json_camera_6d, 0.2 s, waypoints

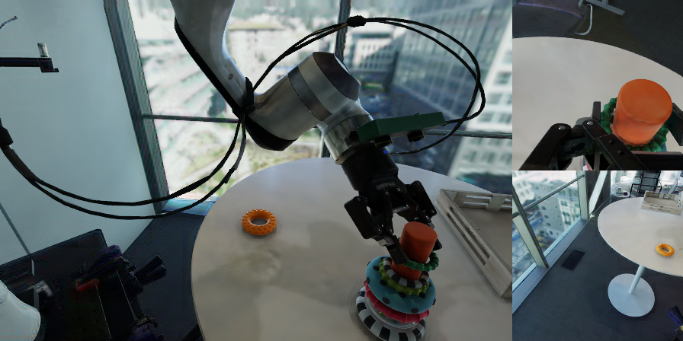R 230 116 363, 31 86 -41, -92 16 -36, 63. Camera 432, 0 -88 -47
{"arm": {"position": [0.230, 0.116, 0.363], "rotation": [0.242, -0.489, -0.838, -0.919, 0.162, -0.360], "gripper": 0.063}}

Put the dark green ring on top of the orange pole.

{"arm": {"position": [0.229, 0.129, 0.372], "rotation": [0.239, -0.456, -0.857, -0.916, 0.189, -0.355], "gripper": 0.045}}
